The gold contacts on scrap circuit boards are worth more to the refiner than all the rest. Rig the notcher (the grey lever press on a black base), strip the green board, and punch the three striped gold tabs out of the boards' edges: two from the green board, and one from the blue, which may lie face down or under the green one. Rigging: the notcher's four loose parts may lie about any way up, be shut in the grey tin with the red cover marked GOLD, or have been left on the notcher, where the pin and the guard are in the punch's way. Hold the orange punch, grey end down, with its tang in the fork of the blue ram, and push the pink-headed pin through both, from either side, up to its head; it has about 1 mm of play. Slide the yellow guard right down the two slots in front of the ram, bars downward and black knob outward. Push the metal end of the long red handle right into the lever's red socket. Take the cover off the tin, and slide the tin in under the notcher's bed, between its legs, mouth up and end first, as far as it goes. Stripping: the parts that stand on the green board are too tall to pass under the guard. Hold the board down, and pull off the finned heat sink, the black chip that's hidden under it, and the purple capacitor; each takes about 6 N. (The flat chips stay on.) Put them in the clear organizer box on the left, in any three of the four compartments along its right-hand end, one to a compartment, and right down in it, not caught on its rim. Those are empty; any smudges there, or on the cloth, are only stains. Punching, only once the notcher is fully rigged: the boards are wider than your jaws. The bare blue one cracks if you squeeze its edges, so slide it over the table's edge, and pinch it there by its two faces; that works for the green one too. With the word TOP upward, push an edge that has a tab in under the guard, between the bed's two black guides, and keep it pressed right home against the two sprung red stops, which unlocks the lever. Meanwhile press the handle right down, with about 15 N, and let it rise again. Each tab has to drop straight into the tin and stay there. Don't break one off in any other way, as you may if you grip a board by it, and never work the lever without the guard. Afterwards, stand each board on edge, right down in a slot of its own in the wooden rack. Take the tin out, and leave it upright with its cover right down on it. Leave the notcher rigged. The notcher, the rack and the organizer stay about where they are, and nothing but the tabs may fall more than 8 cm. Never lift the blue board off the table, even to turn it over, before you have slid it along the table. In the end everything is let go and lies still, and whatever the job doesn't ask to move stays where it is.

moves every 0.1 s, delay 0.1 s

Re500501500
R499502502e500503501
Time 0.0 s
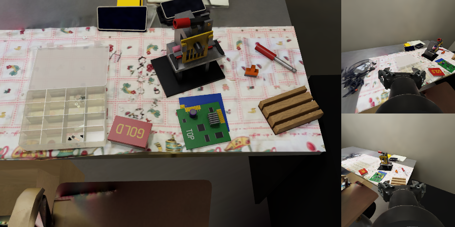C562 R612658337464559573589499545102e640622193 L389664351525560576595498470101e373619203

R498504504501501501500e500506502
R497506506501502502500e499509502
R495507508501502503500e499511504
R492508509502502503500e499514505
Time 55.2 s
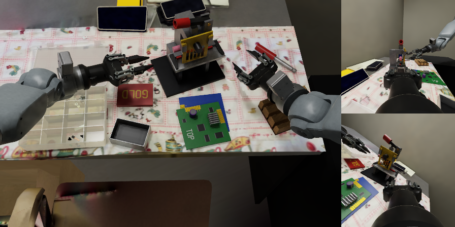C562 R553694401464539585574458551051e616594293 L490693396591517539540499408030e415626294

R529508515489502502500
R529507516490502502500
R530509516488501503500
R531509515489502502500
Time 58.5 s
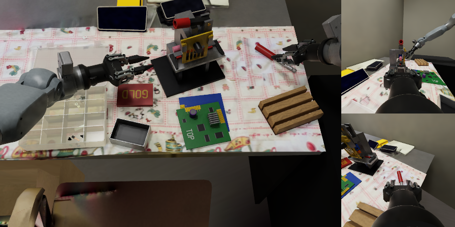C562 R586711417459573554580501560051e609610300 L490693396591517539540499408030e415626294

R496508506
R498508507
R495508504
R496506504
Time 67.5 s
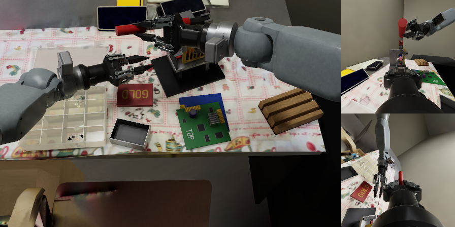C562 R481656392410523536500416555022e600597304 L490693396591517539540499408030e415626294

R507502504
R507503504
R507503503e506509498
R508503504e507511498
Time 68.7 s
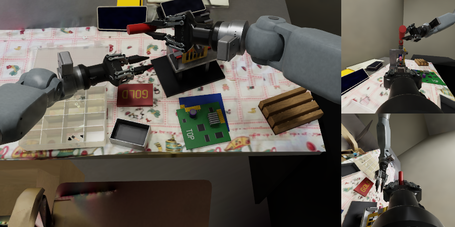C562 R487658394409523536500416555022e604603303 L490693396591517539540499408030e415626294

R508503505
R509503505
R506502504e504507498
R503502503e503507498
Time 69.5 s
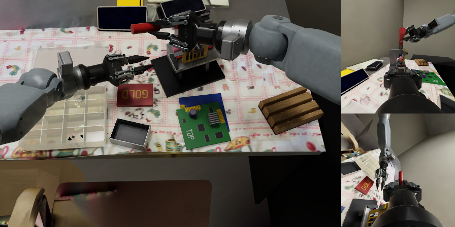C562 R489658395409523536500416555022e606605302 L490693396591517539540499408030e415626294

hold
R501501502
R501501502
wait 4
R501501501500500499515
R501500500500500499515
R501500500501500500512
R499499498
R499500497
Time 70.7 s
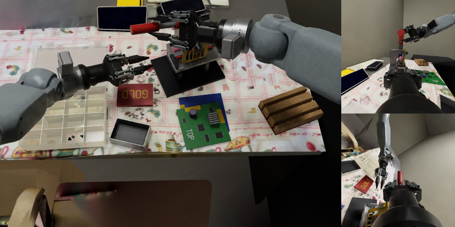C562 R490658396410523536500416554035e606605302 L490693396591517539540499408030e415626294

R499501497
R499501497
R499501497
R499500497
R510497493
R522495489
R524501482496501501540
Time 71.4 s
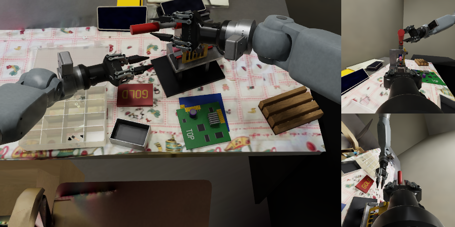C562 R493658395410523537500416554035e608605301 L490693396591517539540499408030e415626294

R518508474492501501540
R506519470488500502540
R498524472487501503523e513515491
R495525474488501502511e510517493
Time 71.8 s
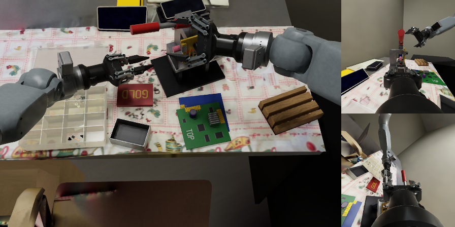C562 R500662387410525536504423564081e616605295 L490693396591517539540499408030e415626294

R495524474488501503500
R494524474487501503500
R495524475488501502500
R497524475488501502500
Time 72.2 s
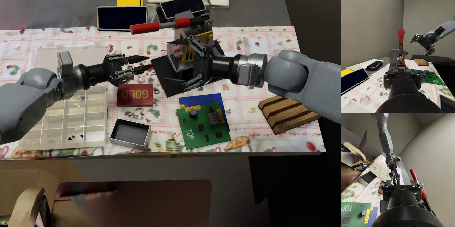C562 R499671380410527534509434575088e618610293 L490693396591517539540499408030e415626294

R496526473487502502500
R496526475488501502500
R495524475488501503500e504514495
R496526474487502502500e504515495
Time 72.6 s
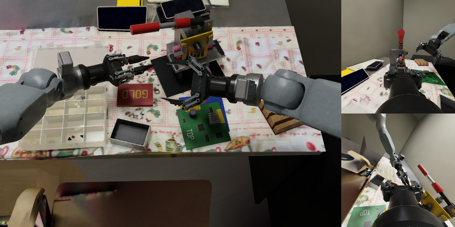C562 R498682370410531532514450586088e620614291 L490693396591517539540499408030e415626294

R496523475488501502500
R495521475488501503500
R496525474487502503500
R496525474488501502500
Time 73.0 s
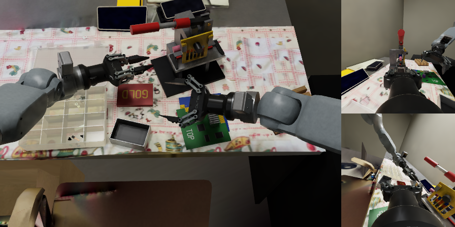C562 R497692362410532530519467592088e621618290 L490693396591517539540499408030e415626294

R497525475488501502500
R497523476488502502500
R496523475488501502500
R496513483493500502500
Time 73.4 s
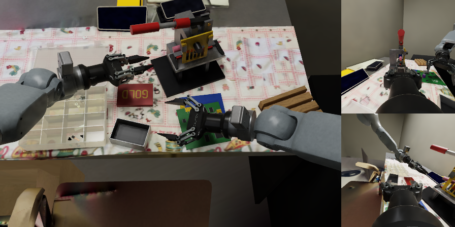C562 R496702353410534527522483596088e621623289 L490693396591517539540499408030e415626294

R497511487495500501500
R496510487494500501500
R496511486494500501500
R496509488495500501500
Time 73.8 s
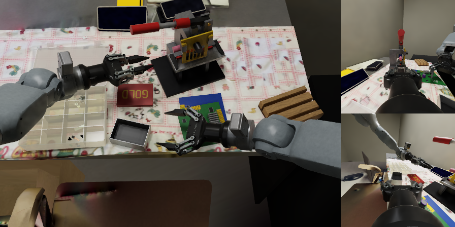C562 R496706349410535525524491597088e621625289 L490693396591517539540499408030e415626294

R497507490496500501500
R497506491497500501500
R497505491497500501500
R496505491497499501500
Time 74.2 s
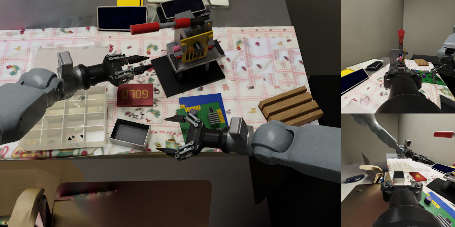C562 R496710347410535525525497597088e621627288 L490693396591517539540499408030e415626294

R496504492497499501500
R497504493
R498502495
R497500497
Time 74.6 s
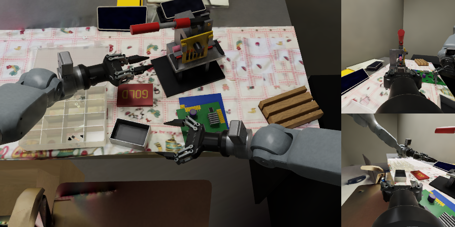C562 R495711345409535523525500597088e620627288 L490693396591517539540499408030e415626294

R497499498
R497499498
R498499498
R498499498
R498499498
R498499498
R498499498
R498499498
R498499498
R499499498
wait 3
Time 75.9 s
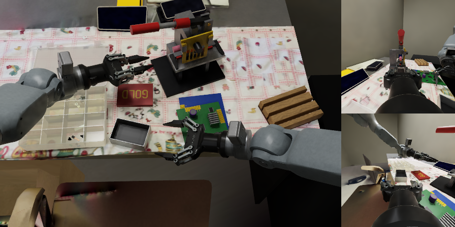C562 R495711344409535523525500597088e620628289 L490693396591517539540499408030e415626294

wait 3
R492503503
R484506505499501500500
R487505504
R491505504
R492506506
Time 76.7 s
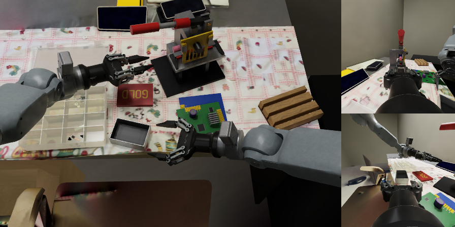C562 R490713345409535523525501597088e617629291 L490693396591517539540499408030e415626294

R492504504
R494503504
R494504504
R493504503
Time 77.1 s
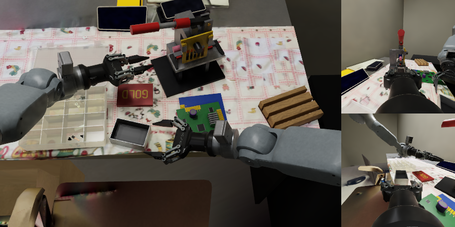C562 R487714346409535523525501597088e615631292 L490693396591517539540499408030e415626294

R495504504
R495504504
R494504504
R495503503
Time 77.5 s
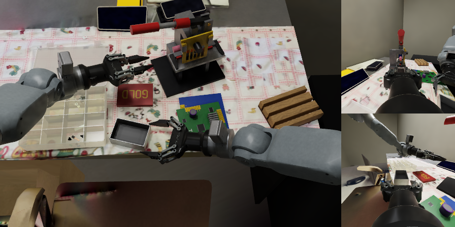C562 R484715346409535523525501597088e612632294 L490693396591517539540499408030e415626294

R498502502
R500501502
R501501502500500500460
R501501502500500500460
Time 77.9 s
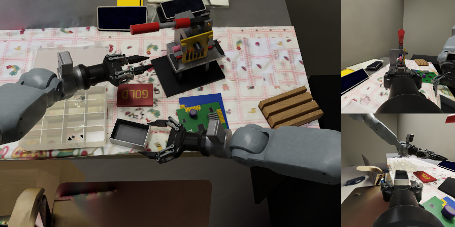C562 R483716347409535523525501597088e611633294 L490693396591517539540499408030e415626294

R500501502499500500460
R499500501499500500460
R500500501500500500460
R500500501500500500460
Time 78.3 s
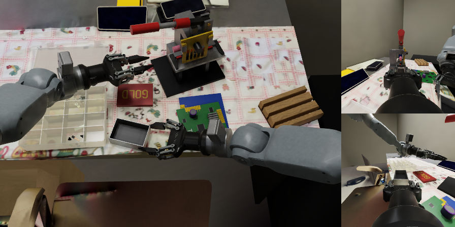C562 R484716347409535523525502597068e611632294 L490693396591517539540499408030e415626294

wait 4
R500489501
R500477501
R503464503501502501490
R506459505501504502490
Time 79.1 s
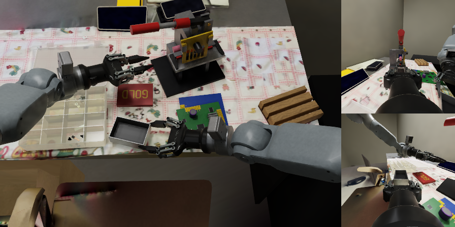C562 R484711347410536523525502597068e614630293 L490693396591517539540499408030e415626294

R511454507500507503490
R515450510499509503490
R517447510500509503490
R516447510500509503490
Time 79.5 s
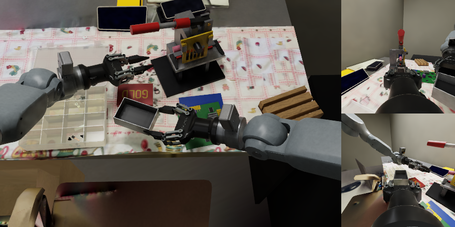C562 R490694351412534533536504593068e622622287 L490693396591517539540499408030e415626294

R521458512500512503490
R525468515500515503490
R529485515499517502490
R528493515500517501490e513504482
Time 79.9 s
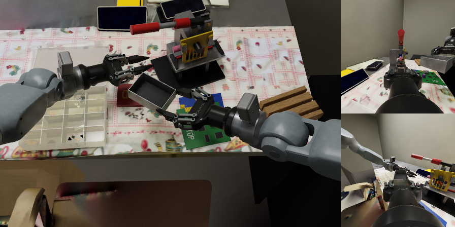C562 R501680358420532550555506584068e631617279 L490693396591517539540499408030e415626294

R528499515500516501490e510506485
R528500515499516500490
R529503516499517499490
R528507515500517499490
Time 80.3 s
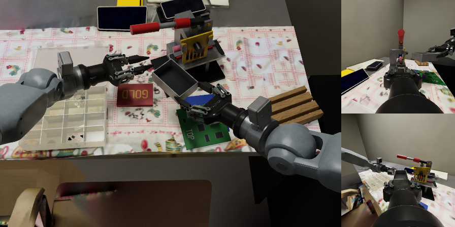C562 R514680366435532569574506567068e634618274 L490693396591517539540499408030e415626294

R521519510500513499490
R515527507500509499490
R512530506499508499490
R514531508499508499490
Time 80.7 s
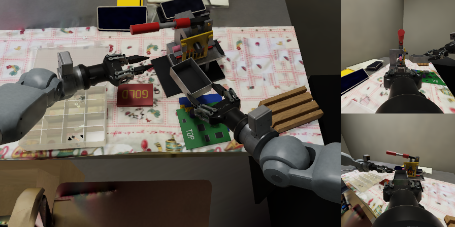C562 R522687370448533579584504554068e633621274 L490693396591517539540499408030e415626294

R512531507500507498490
R512530507500507498490
R507519504500504499490
R505514503500503499490
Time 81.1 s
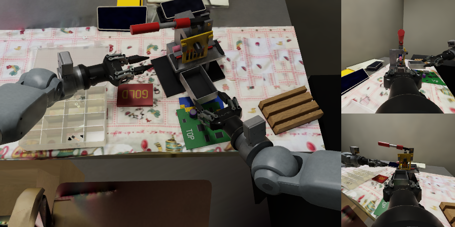C562 R527700373458535584590503544068e629627278 L490693396591517539540499408030e415626294

R506514504500504499490
R505515503500503500490
R505512503501502500490
R505509503501502499490
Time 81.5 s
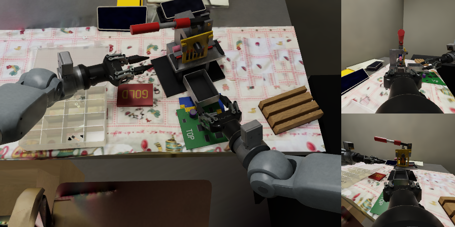C562 R530706374462535586592502540068e628630279 L490693396591517539540499408030e415626294

R503507502
R502505502500502500490
R503506502
R502506502
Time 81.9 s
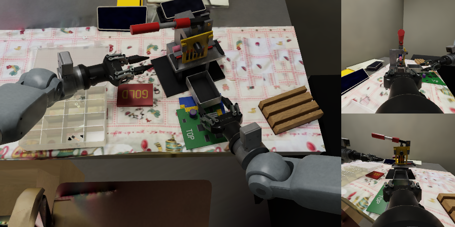C562 R531709374465535587593501537068e626631280 L490693396591517539540499408030e415626294

R503505502500502500490
R501503501
hold
hold
